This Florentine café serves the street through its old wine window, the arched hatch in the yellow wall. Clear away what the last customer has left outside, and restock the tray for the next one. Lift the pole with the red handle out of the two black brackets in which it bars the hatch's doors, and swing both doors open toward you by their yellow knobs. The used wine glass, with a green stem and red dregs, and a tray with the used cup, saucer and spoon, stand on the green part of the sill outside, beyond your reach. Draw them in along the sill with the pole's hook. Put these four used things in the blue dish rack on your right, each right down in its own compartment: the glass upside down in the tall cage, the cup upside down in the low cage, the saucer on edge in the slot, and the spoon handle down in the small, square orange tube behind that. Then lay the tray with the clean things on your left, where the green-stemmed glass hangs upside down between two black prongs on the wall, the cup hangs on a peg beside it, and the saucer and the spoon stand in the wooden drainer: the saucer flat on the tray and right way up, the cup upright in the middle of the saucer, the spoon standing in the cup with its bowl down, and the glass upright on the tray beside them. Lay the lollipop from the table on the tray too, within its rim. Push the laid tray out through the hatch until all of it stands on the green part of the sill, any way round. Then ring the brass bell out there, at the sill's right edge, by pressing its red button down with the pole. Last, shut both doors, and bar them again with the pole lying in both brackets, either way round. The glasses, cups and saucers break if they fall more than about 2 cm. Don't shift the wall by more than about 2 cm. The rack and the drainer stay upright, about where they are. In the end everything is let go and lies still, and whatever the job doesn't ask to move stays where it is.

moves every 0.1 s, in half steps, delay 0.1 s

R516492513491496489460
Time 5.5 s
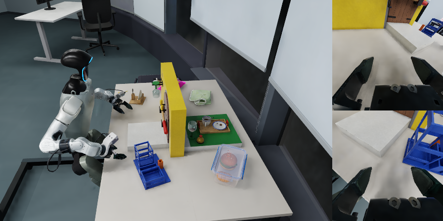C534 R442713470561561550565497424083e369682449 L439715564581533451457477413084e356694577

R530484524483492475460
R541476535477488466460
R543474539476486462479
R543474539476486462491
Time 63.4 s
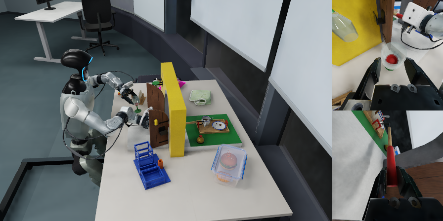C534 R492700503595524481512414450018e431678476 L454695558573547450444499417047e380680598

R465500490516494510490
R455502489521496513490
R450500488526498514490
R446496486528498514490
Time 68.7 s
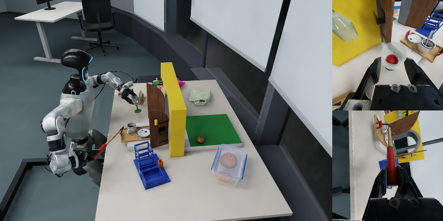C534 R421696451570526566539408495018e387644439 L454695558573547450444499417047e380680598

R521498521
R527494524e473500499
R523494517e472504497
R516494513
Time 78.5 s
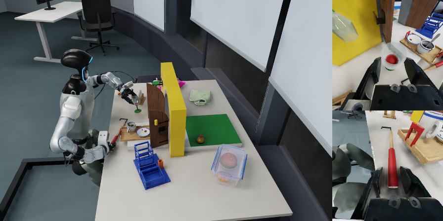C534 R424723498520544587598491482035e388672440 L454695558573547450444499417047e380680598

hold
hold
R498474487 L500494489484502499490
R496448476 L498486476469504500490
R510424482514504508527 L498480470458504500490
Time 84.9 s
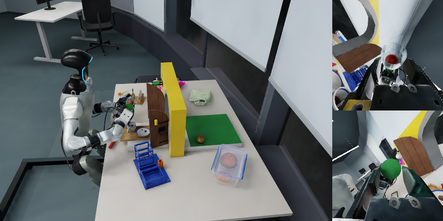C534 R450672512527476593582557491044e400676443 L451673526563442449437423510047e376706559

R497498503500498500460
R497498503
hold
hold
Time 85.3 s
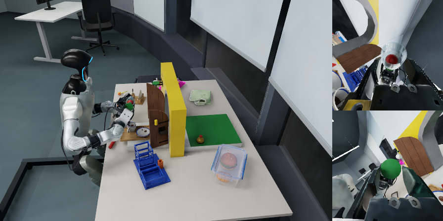C534 R450671512527475593582557491044e400676443 L451673526563442449437423510047e376706559

hold
L501500499500500500517
L501500499500500500517
L500500500500500500514
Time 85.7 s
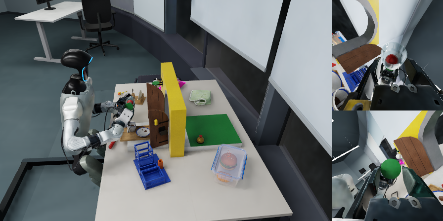C534 R450672513526476594581558492044e400676443 L451672525563442449437423511061e376706559

R504498496
R504498496
R506498497
R504498499
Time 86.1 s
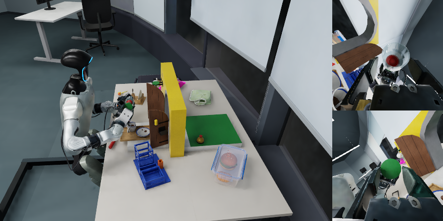C534 R450672513526476594582557492044e400676443 L451672525563442449437423511062e376706559

hold
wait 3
R506494494 L486516511
R511488491 L471530524
R517486483496500499490 L466538526508502497464
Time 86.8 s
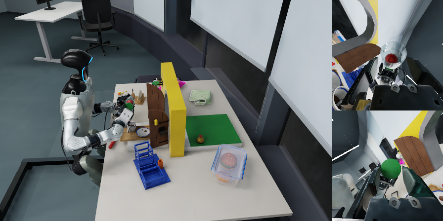C534 R451671512527476593582556491044e400675443 L448674527563441449437423511062e375706560

R517486480493500501490 L472538520517504491464
R520490466479500502490 L486532503528508486476
R521492456467498502490e503450486 L496528493537510483494
R522494449459498502490e503442489 L504524487541512481500
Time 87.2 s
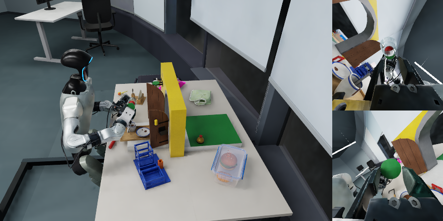C534 R454670507526488596583554484044e402669441 L445679529555443439431428505026e373705566

R522494446456498502490 L506524486544512481500
R521496445453500502490 L507526487544512481500
R522498443453500502490 L506526489544512481500
R522500443456502502490 L507526490542510483500
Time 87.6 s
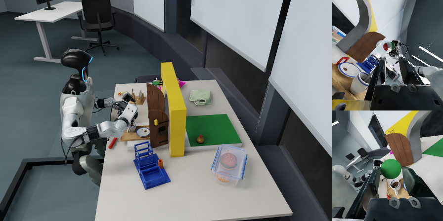C534 R457668498524515596584547472044e403658440 L445682525542455421422437494026e380703573

R524504442455502503490 L508526489542510483500
R524508439453502505490 L508524489542510480500
R523508436452504506490 L508524491542512480500
R525514432451506507490 L508524491542512480500
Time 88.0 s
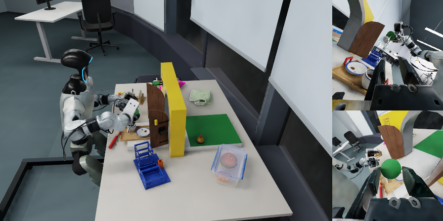C534 R461666490523539589586536463044e407652442 L445685522531471409414450487026e387701578

R523516430451506507490 L510524493544510481500
R525514432451506507490 L511524491542510480500
R523516430451506507490 L511524494542510480500
R523514430451508507490 L513520493542510477500
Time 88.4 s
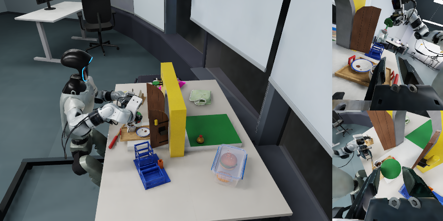C534 R465666481522562575586523455044e412647445 L446688520520491402408465485026e393697582

R523514430449508506490 L513522496544508478500
R522514432449506506490 L511520494544508478500
R521514436453506505490 L513518496541508478500
R514516452466504506490 L514512500530504484500
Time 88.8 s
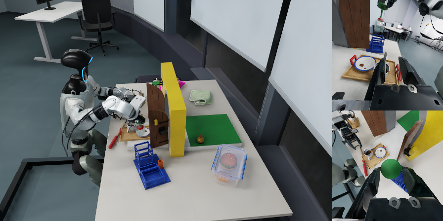C534 R469665471524581554586508449044e416643448 L446692517511513402403480486026e400693585

R510528465476504507490 L514508503521502487500
R505532474483504506490 L514506503518500487500
R507528479486504503490 L516502504518500487500
R508522483487502502490 L517502506517500489500
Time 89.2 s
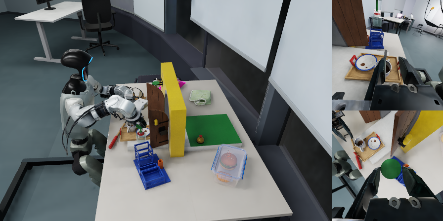C534 R470669466522587544585505448044e417641449 L445694516508524403401487489026e403691585

R507518484489502500490 L518500507514498491500
R507516487492502500490e499490501 L516500507511498491500
R504512490494502500490e496488501 L517502506520500486500
R500506494 L518504501528504480500
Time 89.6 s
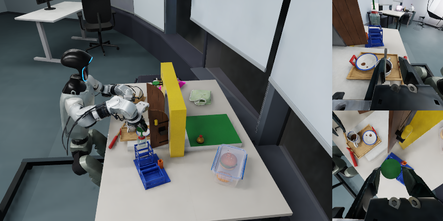C534 R471671465523589539586500449044e417641449 L446695515506531405401492491026e406688585

R500506494 L520504503527504481500
R503500497 L518502504515498490500
R504496499 L517498508506494494500
R504496499 L518492510503494494500
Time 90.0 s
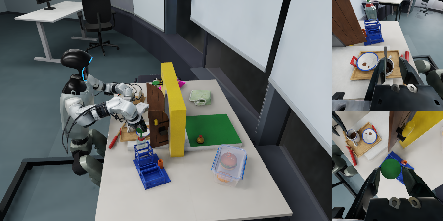C534 R470672464521590538586502448044e417640449 L445697515504541409400498495026e409686585

L520490508501494493500
L520490508501494493500e501504496
L517492508500494494500
L511494506
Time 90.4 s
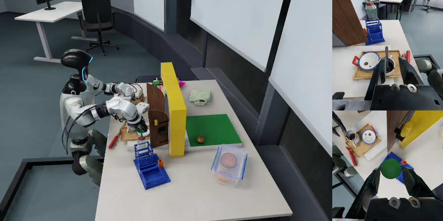C534 R471672464522590538585501447044e417640449 L447696515507542409400501493026e409686585

L504500504
hold
hold
hold
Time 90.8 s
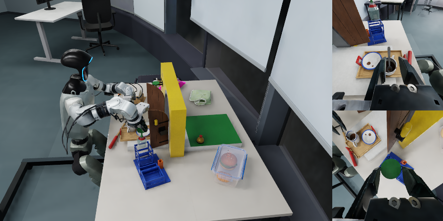C534 R471672464522590538585502447044e417640449 L448696516508542409400502492026e409686585

hold
R503518500497492497490
R508534500494484494490
R506558500496484496490
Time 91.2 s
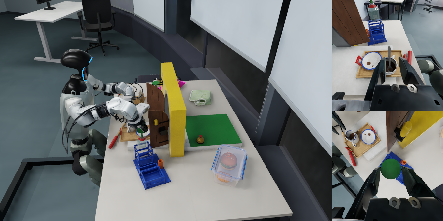C534 R471675464521590538587500450044e417641449 L448696516508542409400501492026e409686585

R504566501499490496490
R500570506
R501560504
R501546501
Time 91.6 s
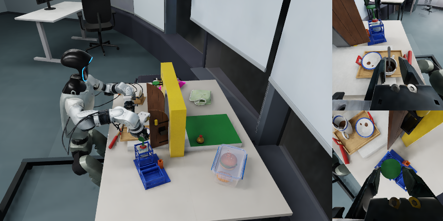C534 R471688464520590538589500454044e417645448 L448696516508542409400501492026e409687585

R501536501
R501530501
R500526500
R500522500
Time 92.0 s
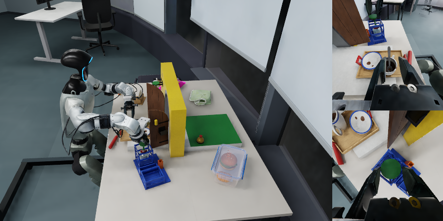C534 R472693464521590538589499453044e416647447 L448696516508542409400501492026e409687585

R499520501
R499516501
R499514501
R499516501
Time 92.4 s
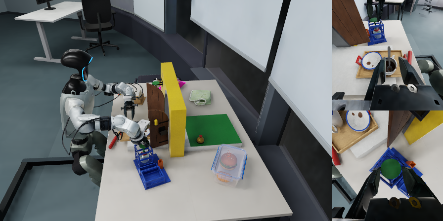C534 R472696464521590538589498454044e416648447 L448696516508542409400501492026e409687585

R499518501
R497514500
R497506500500500500514
R499502499500500500506
